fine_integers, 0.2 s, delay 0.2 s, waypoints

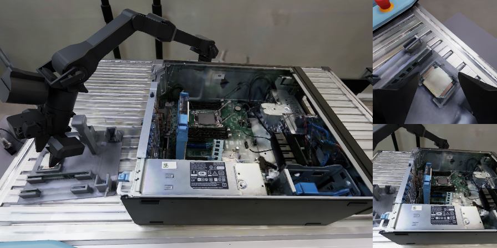R 643 -91 38, 60 -4 -80, -8 -100 -1, 64. Camera 668 330 471, -57 -34 -75, -56 82 6
64339,-9085,3803,29549,-1244,9969,6373

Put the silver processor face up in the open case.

64032,-9108,2677,29542,-995,9827,6400
